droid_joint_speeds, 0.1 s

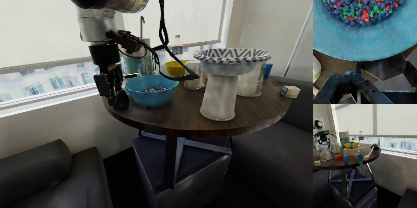R joints 44 30 -12 -84 5 114 -20, 579 399 26, 0 0 -100, -79 61 0, 68. Camera 193 490 196, 75 -47 -47, -56 -82 -7

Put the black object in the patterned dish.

[0.00, 0.01, 0.00, 0.06, 0.00, -0.08, -0.01, 0.68]
